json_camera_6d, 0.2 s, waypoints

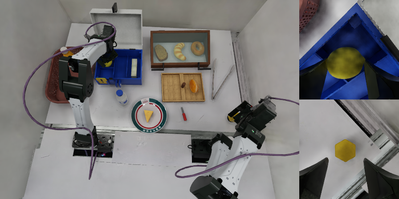R 457 86 751, 51 -24 83, 69 69 -22, 66. L -257 -232 903, -40 -5 91, 69 -68 27, 60. Camera 839, 2 -31 -95
{"right": {"position": [0.457, 0.086, 0.751], "rotation": [0.519, -0.678, -0.521, 0.686, 0.694, -0.218], "gripper": 0.066}, "left": {"position": [-0.257, -0.232, 0.903], "rotation": [-0.607, -0.734, -0.304, 0.686, -0.677, 0.266], "gripper": 0.060}}

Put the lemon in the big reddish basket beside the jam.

{"right": {"position": [0.457, 0.086, 0.750], "rotation": [0.519, -0.678, -0.521, 0.686, 0.694, -0.219], "gripper": 0.066}, "left": {"position": [-0.257, -0.240, 0.838], "rotation": [-0.589, -0.759, -0.279, 0.709, -0.650, 0.272], "gripper": 0.020}}
